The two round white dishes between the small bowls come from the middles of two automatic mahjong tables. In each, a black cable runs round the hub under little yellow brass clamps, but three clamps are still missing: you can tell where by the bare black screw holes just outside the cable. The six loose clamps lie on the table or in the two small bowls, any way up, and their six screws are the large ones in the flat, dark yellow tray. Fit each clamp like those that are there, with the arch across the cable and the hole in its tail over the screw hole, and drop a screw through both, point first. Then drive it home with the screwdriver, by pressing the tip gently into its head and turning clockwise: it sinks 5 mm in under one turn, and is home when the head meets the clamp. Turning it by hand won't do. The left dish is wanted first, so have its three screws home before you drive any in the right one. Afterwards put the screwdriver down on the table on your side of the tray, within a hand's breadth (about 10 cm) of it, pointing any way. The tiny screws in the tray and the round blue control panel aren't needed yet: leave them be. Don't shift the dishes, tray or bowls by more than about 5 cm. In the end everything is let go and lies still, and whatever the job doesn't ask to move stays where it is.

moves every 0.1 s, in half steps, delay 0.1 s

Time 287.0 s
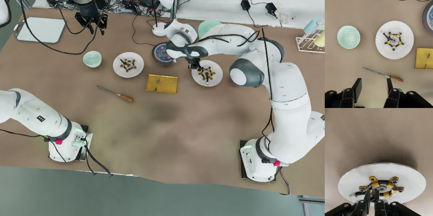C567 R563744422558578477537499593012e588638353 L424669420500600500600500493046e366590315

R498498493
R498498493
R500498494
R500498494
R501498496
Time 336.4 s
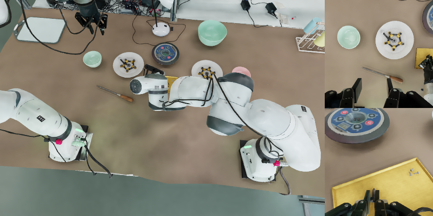C567 R497759410529577557589499455012e560642315 L424669420500600500600500493046e366590315

R555418497470526523490
R575412494465530525490
R593418486462532526490
R602428479463532529490
R607440472466532528490
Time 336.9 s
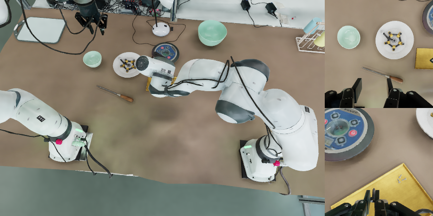C567 R505749414526589537580501440012e568631321 L424669420500600500600500493046e366590315

R609448467468532526490
R583460468477524521490
R581466467481524521490
R582468469483526523490
R573474472485522522490
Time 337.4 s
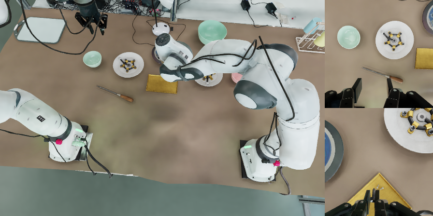C567 R521742413519597516567499426012e581618327 L424669420500600500600500493046e366590315

R583472478485522522490
R591470479486526525490
R581472479489524524490
R588472478491526524490
R592474477490528526490
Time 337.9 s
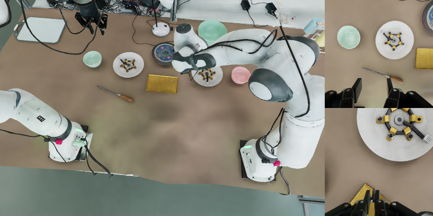C567 R535740413509600503554498416012e591611329 L424669420500600500600500493046e366590315

R582478476491524524490
R590480477493526525490
R594480478494530528490
R581482478495526524490
R588484476497528525490
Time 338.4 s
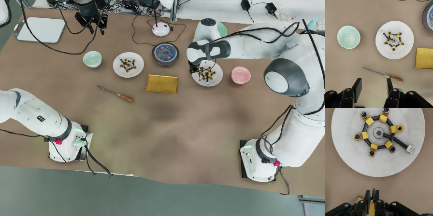C567 R550739413493600495539497408012e601606329 L424669420500600500600500493046e366590315

R590486477498530527490
R575486477500526523490
R584490476499528525490
R588492478499532530490
R591498479500536534490
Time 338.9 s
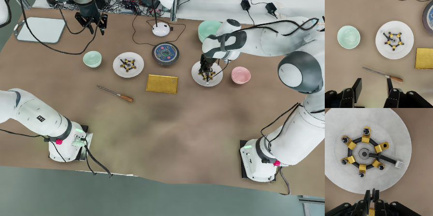C567 R563739413476597493522498402012e610602329 L424669420500600500600500493046e366590315

R591502479501534532490
R574498479501528524490
R559498480502524522490
R543496478503522520490
R535498475503520520490
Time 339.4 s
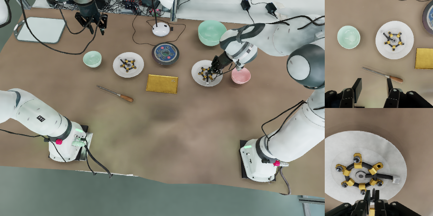C567 R576742414456590498504500400012e616601330 L424669420500600500600500493046e366590315

R533498474501518515490
R532498474501516515490
R527498474501514515490
R525500473501514515490
R525502473499514515490
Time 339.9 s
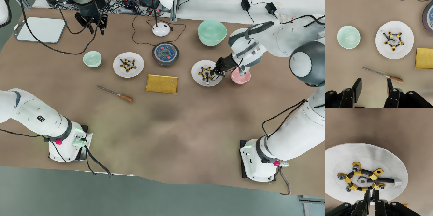C567 R580743414445584505493501400012e619601331 L424669420500600500600500493046e366590315

R527506474499512515490
R523506474498510512490
R520506476498506506490
R515506478
R509506478
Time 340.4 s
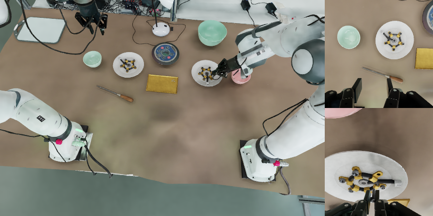C567 R583743414439579509487501401012e621601332 L424669420500600500600500493046e366590315

R507504477
R509504478
R510504480
R510500485
R507496492
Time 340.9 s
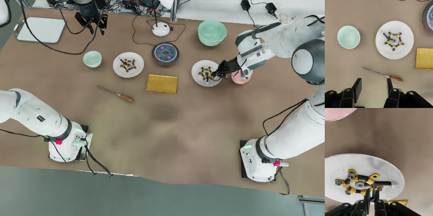C567 R583744412439579508487500401012e621601332 L424669420500600500600500493046e366590315

R507492498
R504490501
R504490501
R502492501
R503496499
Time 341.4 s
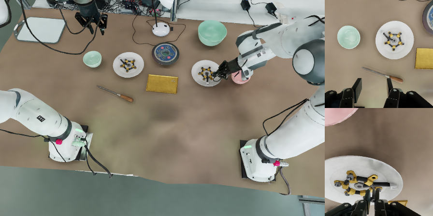C567 R584744411439579508487500401012e621600332 L424669420500600500600500493046e366590315

hold
hold
hold
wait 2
R499510502502496501490
R499516502504494500490
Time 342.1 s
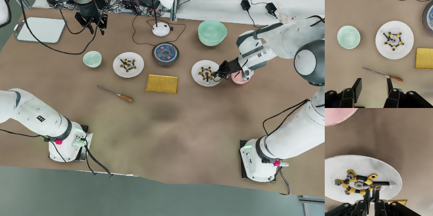C567 R584743411439579508487500401012e622600331 L424669420500600500600500493046e366590315

R499520502504492500490
R501526503504490500490
R500532504504490500490
R500536506504490500490
R500532506502492501490
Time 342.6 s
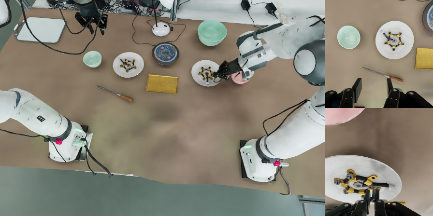C567 R584744410439579509492504400012e621600331 L424669420500600500600500493046e366590315

R499528508
R498522512
R495516513
R492514514
R492514514
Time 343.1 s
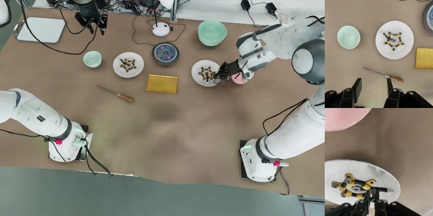C567 R585746409440579508494505400012e621601333 L424669420500600500600500493046e366590315

R493514512
R494512510
R495508507
R497504503
hold
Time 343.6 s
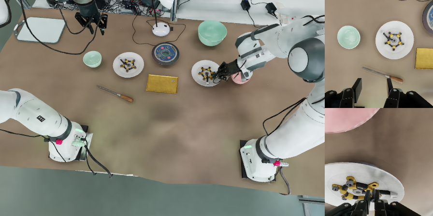C567 R584749411439579507495505400012e620602335 L424669420500600500600500493046e366590315

R499494497
R499494497
R499494497
R499494497
R501494498
R501494498
R501494498
R501494498
R501496498
R501500496
hold
R501502496
R501502496
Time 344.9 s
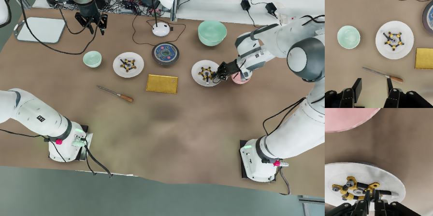C567 R584749412439579507494505400012e620603336 L424669420500600500600500493046e366590315

R501502496
R501502496
R501502496
R501502496
R501502496
R502502494
R502502494
R501502496
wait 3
R498502499
R498506499
R500506500
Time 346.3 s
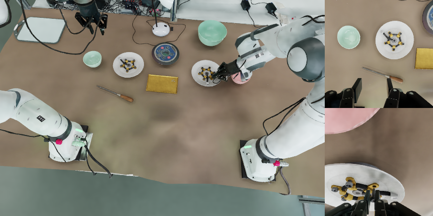C567 R584749411439579507495505400012e620603336 L424669420500600500600500493046e366590315

R500506500
R502504501
R501504503
R501504503
R501504503
R501504503
R501504503
R501504503
R499504502
R499504502
R499504502
R501504503
R501504503
R501508503
R501510503
R501510503
R501508503
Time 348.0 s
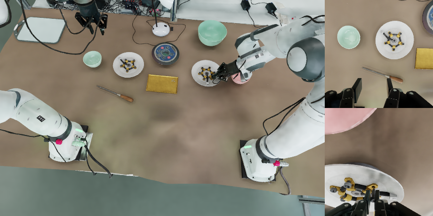C567 R584750411438579507495505400012e620603336 L424669420500600500600500493046e366590315

R500506504
R500504506
R500502506
R500502506
R500502506
R500502504
hold
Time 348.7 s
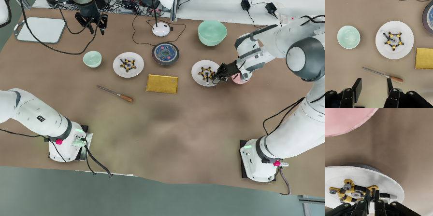C567 R584750411439579507495505400012e620603337 L424669420500600500600500493046e366590315

hold
hold
R500502500
R500504500
R500506500
R500508500
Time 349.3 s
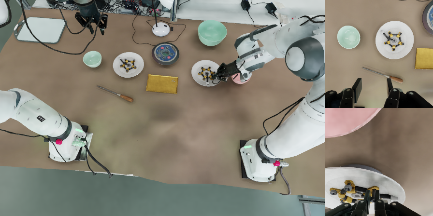C567 R584751411439579507495505400012e620604337 L424669420500600500600500493046e366590315

R500508500
R500504500
hold
hold
hold
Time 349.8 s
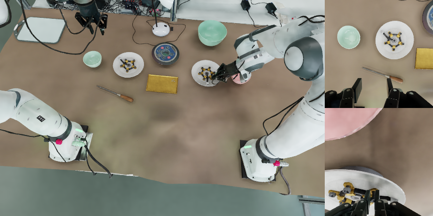C567 R584752411439579507495505400012e619604338 L424669420500600500600500493046e366590315

hold
R500500500500500500514
R500500500500500500510
R500498500500500500510
hold
R500492500
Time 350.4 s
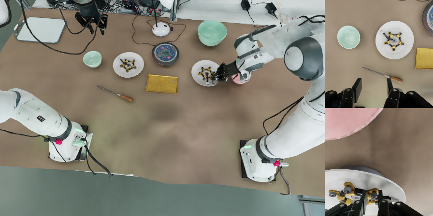C567 R584752411439579507495505400023e619604338 L424669420500600500600500493046e366590315

R501486498
R501468498
R501452496
R502454494
R504458491
